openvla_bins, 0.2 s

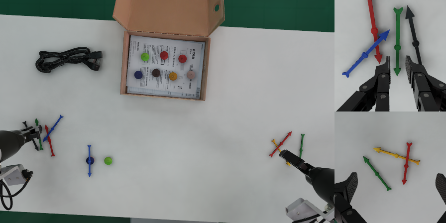R 348 143 749, 1 -8 100, -79 -61 -4, 99. L -394 53 824, -1 -15 99, -99 14 1, 21. Camera 835, 0 7 -100

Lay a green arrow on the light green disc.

128 128 128 128 128 128 255 128 128 132 128 128 128 51
